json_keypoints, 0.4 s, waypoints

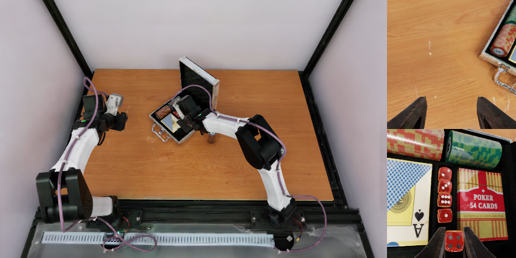R 428 47 57, 60 27 -75, 67 -68 29, 15. L 367 306 153, 68 -15 -72, -23 -97 -2, 46. Camera -178 1 952, 52 1 -85, 0 -100 -1
{"right": {"points": [355.8, 13.7, 147.7, 415.9, 58.4, 52.4, 439.1, 34.9, 62.2]}, "left": {"points": [285.5, 323.5, 239.6, 359.3, 274.0, 152.4, 374.3, 338.1, 153.6]}}

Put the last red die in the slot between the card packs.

{"right": {"points": [354.0, 15.7, 137.2, 419.4, 55.9, 44.5, 432.9, 42.3, 50.2]}, "left": {"points": [285.6, 323.3, 239.5, 359.3, 273.7, 152.4, 374.4, 337.8, 153.7]}}
